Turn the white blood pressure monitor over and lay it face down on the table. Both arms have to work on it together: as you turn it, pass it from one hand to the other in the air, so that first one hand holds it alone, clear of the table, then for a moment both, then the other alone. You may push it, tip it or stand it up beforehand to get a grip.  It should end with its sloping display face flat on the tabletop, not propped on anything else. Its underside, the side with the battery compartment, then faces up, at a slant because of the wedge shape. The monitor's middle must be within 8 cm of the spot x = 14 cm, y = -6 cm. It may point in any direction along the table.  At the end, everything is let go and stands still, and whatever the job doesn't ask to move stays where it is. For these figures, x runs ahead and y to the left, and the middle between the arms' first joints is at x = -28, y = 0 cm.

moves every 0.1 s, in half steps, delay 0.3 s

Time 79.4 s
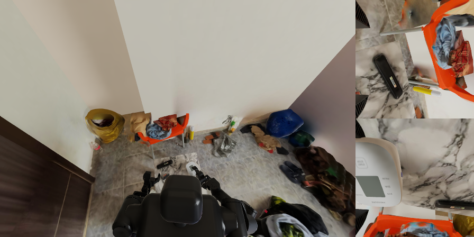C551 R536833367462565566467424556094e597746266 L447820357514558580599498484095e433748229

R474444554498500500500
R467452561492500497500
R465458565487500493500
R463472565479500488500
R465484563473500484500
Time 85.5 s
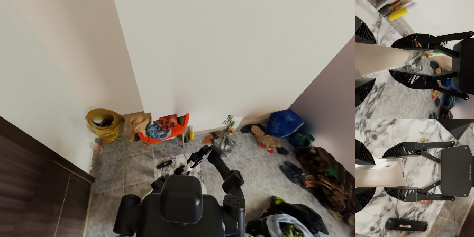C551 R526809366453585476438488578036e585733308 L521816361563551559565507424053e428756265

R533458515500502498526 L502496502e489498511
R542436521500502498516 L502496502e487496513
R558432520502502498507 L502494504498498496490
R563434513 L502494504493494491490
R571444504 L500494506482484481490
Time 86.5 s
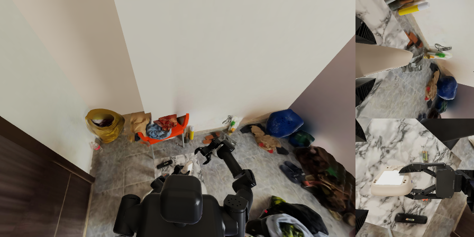C551 R546785369453585476438488578094e599726306 L522816362563551558575481436053e432757263

R506502500 L501518510461466461490
R506504500e511482507 L497526508459464463490
R504504500e511478509 L497532508459464463490e523502506
R510504501 L499532510459466461490e513500515
R506504500 L497540510459468465490
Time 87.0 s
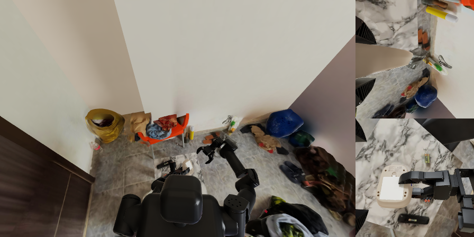C551 R547784369452585476438487578094e602723306 L521820365562552559575438476053e441757261

R506504500 L499536514461466463490
R506504500 L501538510461466463490
R504504500 L497540512463468465490
R504504500e507486508 L503534508472476472490
R502504500e507484508 L504530506478484480490
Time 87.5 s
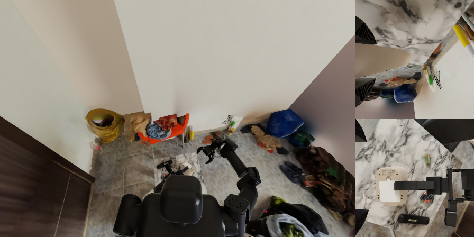C551 R547784369453585476438488577094e603720306 L521829367561553559548416525053e448758263

R506502502 L506522504489492489490
L504512504
L506504502e481500520
L506502502e477500520
L506500502
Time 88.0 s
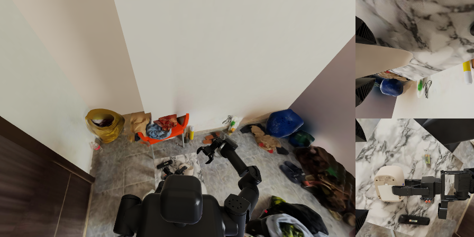C551 R548785369454585476438488578094e604719307 L520837368561553559531416544053e448757268

L508498499
L504498500
L504498500
L504498500
hold
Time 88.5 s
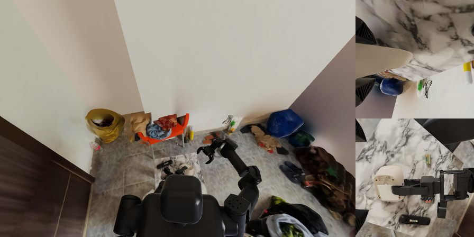C551 R548785369454585476438488578094e604719307 L521837368561553559530415544053e446757271

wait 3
L498500500500500500540
L496504500500500500540
L494510498500500500537
L492518495500500502521e481498516
L489524489498500502507e475498516
L489526485
L487518483
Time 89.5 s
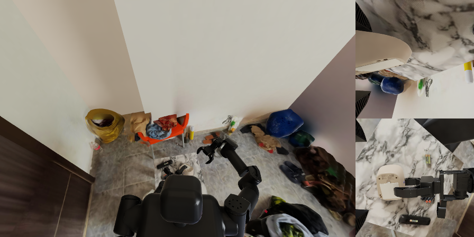C551 R548785369454585476438488578094e604719307 L520838368561552560529415544093e445757272

L481512483
L476506480
L474504474e461498487
L467490468e446498476
L467480460
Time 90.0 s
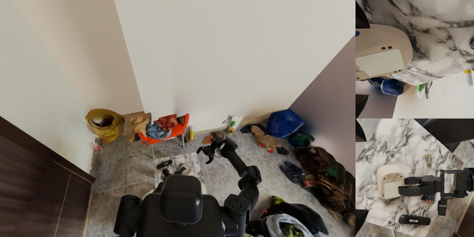C551 R548785369454585476438488578094e604719307 L517840365562552559530415543094e439757271

L469452462
L465436461
L470428470
L476434476
L485454485
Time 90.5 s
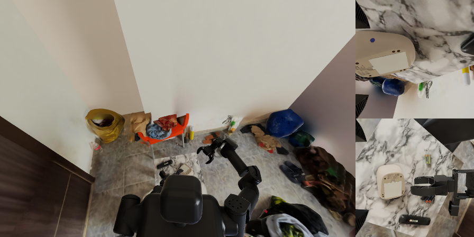C551 R548785369454585476438488578094e604719307 L510831358561553559530415544094e428756263

L489476491
L493494492
L494502494
L494506496
L494508496
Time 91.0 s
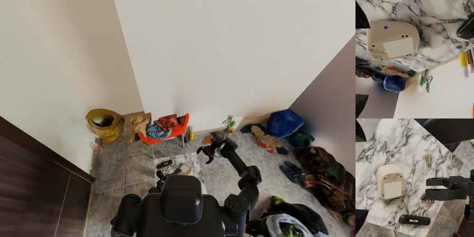C551 R548785369454585476438488578094e604719307 L507820355562552559530415543094e421754256

L494508496
L496506496
L496506496
L496506496
L496504498
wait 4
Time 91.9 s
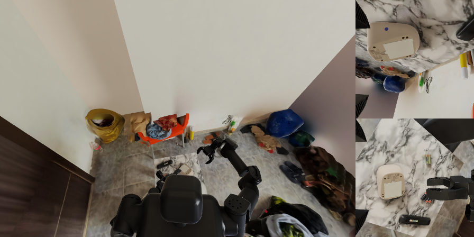C551 R548785369454585476438488578094e604719307 L507820354561553559530415544094e421753256

hold
hold
hold
hold
hold
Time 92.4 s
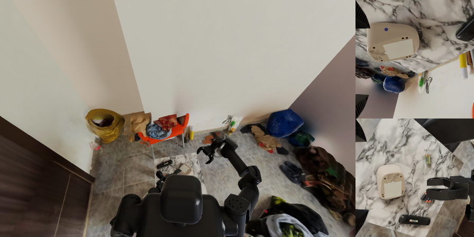C551 R548785369454585476438488578094e604719307 L506820354561553559530415544094e421753256

hold
hold
hold
hold
hold
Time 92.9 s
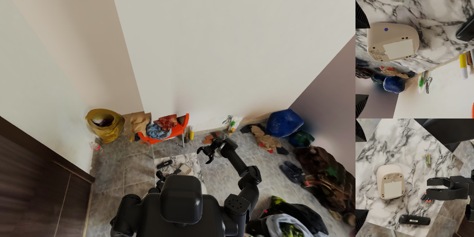C551 R548785369454585476438488578094e604719307 L506820354561553559530415544094e421753256

done
